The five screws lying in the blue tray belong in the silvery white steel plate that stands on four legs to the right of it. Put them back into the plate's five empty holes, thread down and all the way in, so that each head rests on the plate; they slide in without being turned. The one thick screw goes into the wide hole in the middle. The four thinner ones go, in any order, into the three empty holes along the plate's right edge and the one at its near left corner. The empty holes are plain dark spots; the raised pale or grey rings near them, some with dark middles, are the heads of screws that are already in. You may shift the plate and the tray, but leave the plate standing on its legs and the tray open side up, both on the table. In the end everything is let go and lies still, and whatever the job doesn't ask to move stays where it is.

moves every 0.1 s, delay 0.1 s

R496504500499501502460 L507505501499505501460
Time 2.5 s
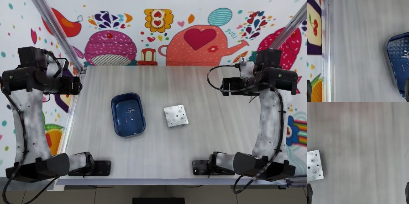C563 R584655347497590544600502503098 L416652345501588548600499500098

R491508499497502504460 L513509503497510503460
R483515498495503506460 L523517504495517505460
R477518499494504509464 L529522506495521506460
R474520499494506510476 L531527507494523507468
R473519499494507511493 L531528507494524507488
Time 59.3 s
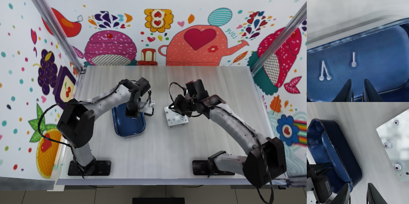C563 R523692341442578524573563474019 L478711340499600499496499400013

hold
hold
hold
hold
L502512502501501499500
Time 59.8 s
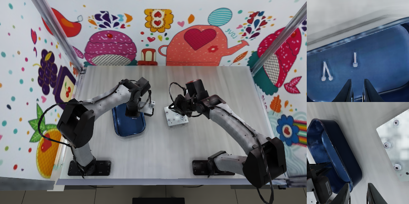C563 R523692341442578524573563474019 L478711340500600499494499400013

L503520503
L502523501500501499500
L500521499499500499500
L500517499499500498500
L499514498
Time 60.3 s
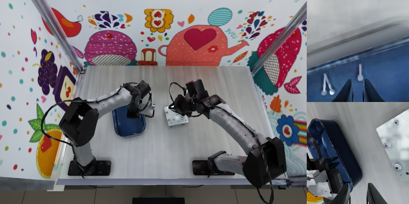C563 R523692341442578524573563474019 L479719342502600502493502400013

L499512498499499498500
L500511498498499497500
L500507498498499497500
L501507498498500498500
L501508498
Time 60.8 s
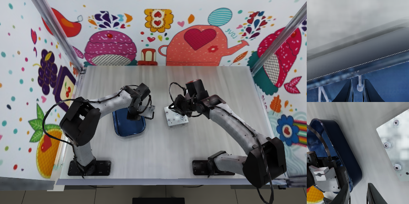C563 R523692341442578524573563474019 L479723341503600503492503400013

L501510499
L500508498497499498500
L500505498497499498500
L501502498498499498500
hold
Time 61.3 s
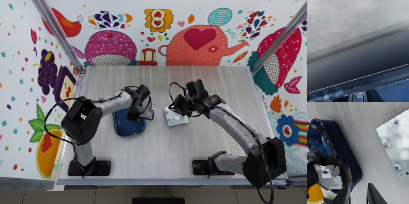C563 R523692341442578524573563474019 L479725341503600503491503400013

hold
hold
hold
hold
hold
hold
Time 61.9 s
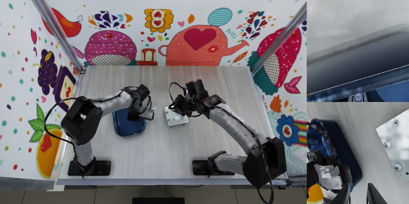C563 R523692341442578524573563474019 L480726341505600501492502400013

hold
L497502501500499502500
L496504501500498503500
L496506501500498503500
L496506501500499503500
L497506502
L497507502500499503500
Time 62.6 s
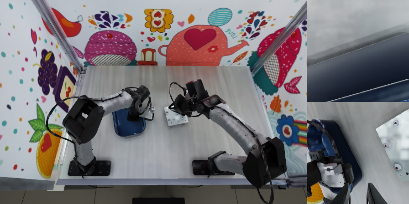C563 R523692341442578524573563474019 L479728340504600499492500400013

L497504502
L497503502
L497503502
L497503502
L497503502500499502486
L497503502500499502486
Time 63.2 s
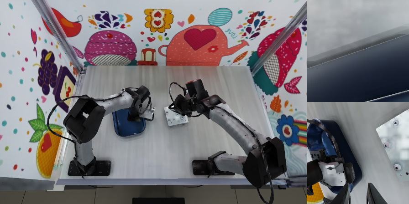C563 R523692341442578524573563474019 L479728341503600500492500400008

L497503500
L497503500
L497503500
L497503500
L497503500
L497503500
L497503500
L497503500
L497503500
L497503500
L497503500
R496499499500500501500 L495495499500499503498
R492497498501500502500 L494487499499500504498
R486495498501500504500 L495477501500496504498
R479493497501500506500 L500467506503492501498
R475493496501500506500 L504459511505484499498
